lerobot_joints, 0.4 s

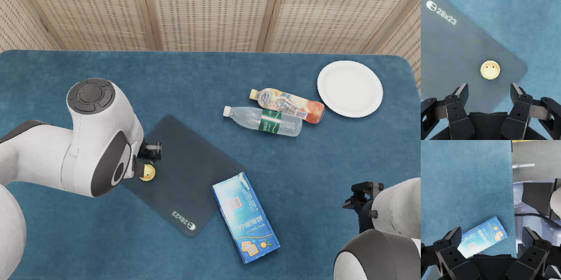R joints 1 -40 -1 -154 0 112 44, 323 -248 293, -3 1 -100, -100 -1 3, 85. L joints -28 -1 21 -146 0 146 122, 451 200 133, 1 -1 -100, -12 99 -1, 60. Camera 250 8 867, 35 3 -94, 13 -99 2
{"right_j1.pos": 0.8, "right_j2.pos": -40.1, "right_j3.pos": -0.8, "right_j4.pos": -154.3, "right_j5.pos": 0.2, "right_j6.pos": 112.3, "right_j7.pos": 44.4, "right_grip.pos": 100, "left_j1.pos": -27.7, "left_j2.pos": -0.8, "left_j3.pos": 21.4, "left_j4.pos": -146.2, "left_j5.pos": 0.0, "left_j6.pos": 145.8, "left_j7.pos": 121.7, "left_grip.pos": 70}

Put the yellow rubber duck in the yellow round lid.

{"right_j1.pos": 0.8, "right_j2.pos": -40.1, "right_j3.pos": -0.8, "right_j4.pos": -154.3, "right_j5.pos": 0.2, "right_j6.pos": 112.3, "right_j7.pos": 44.4, "right_grip.pos": 100, "left_j1.pos": -28.5, "left_j2.pos": -2.0, "left_j3.pos": 22.2, "left_j4.pos": -146.5, "left_j5.pos": 1.2, "left_j6.pos": 144.6, "left_j7.pos": 120.1, "left_grip.pos": 70}
